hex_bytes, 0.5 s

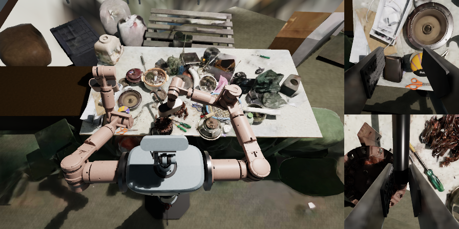R -3 1120 582, -7 99 14, 89 0 45, 18. L -394 1020 693, -10 96 27, 99 9 5, 46. Camera 1279, 2 89 47, 100 -2 0

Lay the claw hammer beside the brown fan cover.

800800800800800800FFFB99D1B6B470BA177CD707
